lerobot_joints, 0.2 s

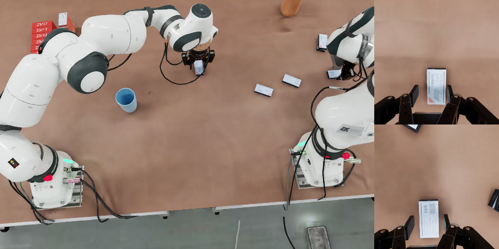R joints -16 9 -10 -160 10 169 -125, 336 -702 25, 1 0 -100, 100 1 1, 58. L joints -49 55 -10 -74 11 126 -64, 418 -83 26, -1 2 -100, 5 -100 -2, 58. Camera -277 4 1184, 34 -2 -94, -8 -100 -1
{"right_j1.pos": -15.7, "right_j2.pos": 9.0, "right_j3.pos": -9.8, "right_j4.pos": -159.6, "right_j5.pos": 9.7, "right_j6.pos": 168.8, "right_j7.pos": -124.6, "right_grip.pos": 65, "left_j1.pos": -49.1, "left_j2.pos": 54.9, "left_j3.pos": -10.5, "left_j4.pos": -74.0, "left_j5.pos": 10.9, "left_j6.pos": 126.0, "left_j7.pos": -63.8, "left_grip.pos": 65}

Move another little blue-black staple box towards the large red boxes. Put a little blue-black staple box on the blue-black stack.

{"right_j1.pos": -16.7, "right_j2.pos": 11.0, "right_j3.pos": -8.7, "right_j4.pos": -159.1, "right_j5.pos": 11.0, "right_j6.pos": 170.1, "right_j7.pos": -125.8, "right_grip.pos": 65, "left_j1.pos": -49.4, "left_j2.pos": 56.6, "left_j3.pos": -10.4, "left_j4.pos": -72.7, "left_j5.pos": 11.0, "left_j6.pos": 127.0, "left_j7.pos": -63.8, "left_grip.pos": 65}
